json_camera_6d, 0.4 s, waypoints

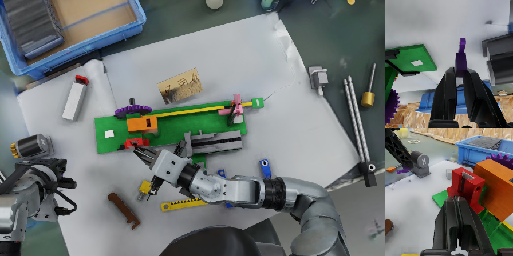R -109 49 730, -87 -40 29, 45 -88 15, 0. L -279 72 745, 1 -26 96, -100 -7 -1, 9. Camera 824, 0 -18 -98
{"right": {"position": [-0.109, 0.049, 0.730], "rotation": [-0.190, -0.263, -0.946, 0.455, -0.877, 0.152], "gripper": 0.000}, "left": {"position": [-0.279, 0.072, 0.745], "rotation": [-0.071, 0.962, 0.263, -0.997, -0.071, -0.006], "gripper": 0.009}}

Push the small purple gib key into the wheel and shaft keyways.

{"right": {"position": [-0.109, 0.049, 0.730], "rotation": [-0.190, -0.263, -0.946, 0.453, -0.878, 0.153], "gripper": 0.000}, "left": {"position": [-0.275, 0.055, 0.650], "rotation": [-0.067, 0.963, 0.263, -0.997, -0.072, 0.008], "gripper": 0.000}}
